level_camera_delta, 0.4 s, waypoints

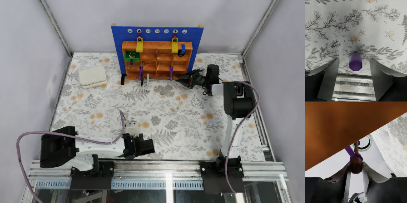R 147 869 649, -85 25 47, -1 87 -49, 21. L -94 956 272, -5 87 49, 100 2 8, 57. Camera 981, 0 87 50, 100 0 0

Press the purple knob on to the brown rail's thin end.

R500500500500500500488 L501500500500500499495
